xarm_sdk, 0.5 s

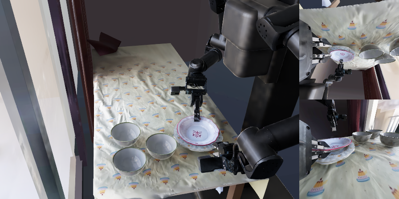R 207 81 57, 22 81 -54, -14 -52 -84, 6. L 222 336 106, 0 -85 -52, 0 -52 85, 26. Camera 624 1003 826, -17 -82 -55, -98 20 0
right.set_servo_cartesian([206.5, 81.3, 57.4, -122.6, 0.0, -15.0])
right.set_gripper_position(47)
left.set_servo_cartesian([221.6, 336.3, 106.2, 121.6, -0.1, -0.3])
left.set_gripper_position(210)

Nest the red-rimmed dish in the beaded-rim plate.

right.set_servo_cartesian([204.5, 82.5, 49.8, -122.7, 0.1, -14.9])
right.set_gripper_position(0)
left.set_servo_cartesian([221.6, 336.4, 106.1, 121.7, -0.1, -0.3])
left.set_gripper_position(220)
